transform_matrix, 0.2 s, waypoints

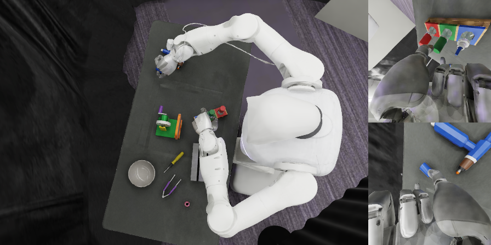R 599 -314 75, 55 -30 -78, -50 -87 -2, 44, tips -54 -63 200, -52 -116 198, -28 -72 101, -7 -73 95, 13 -82 86. L 309 -75 120, -24 -47 -85, 88 -47 1, 35, tips -49 68 196, -48 113 196, -26 75 101, -7 77 96, 12 80 85. Camera 393 244 1402, 3 -20 -98, -99 -14 0
right matrix: 0.670 -0.501 0.548 0.599 -0.402 -0.865 -0.299 -0.314 0.624 -0.020 -0.781 0.075; gripper: 0.044; thumb: -0.054 -0.063 0.200; index: -0.052 -0.116 0.198; middle: -0.028 -0.072 0.101; ring: -0.007 -0.073 0.095; little: 0.013 -0.082 0.086
left matrix: 0.407 0.881 -0.241 0.309 0.748 -0.473 -0.465 -0.075 -0.524 0.009 -0.852 0.120; gripper: 0.035; thumb: -0.049 0.068 0.196; index: -0.048 0.113 0.196; middle: -0.026 0.075 0.101; ring: -0.007 0.077 0.096; little: 0.012 0.080 0.085

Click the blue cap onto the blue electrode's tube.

right matrix: 0.671 -0.478 0.567 0.602 -0.368 -0.878 -0.304 -0.318 0.644 -0.005 -0.765 0.063; gripper: 0.046
left matrix: 0.407 0.881 -0.241 0.309 0.749 -0.473 -0.465 -0.075 -0.523 0.009 -0.852 0.120; gripper: 0.038; thumb: -0.049 0.069 0.196; index: -0.048 0.112 0.196
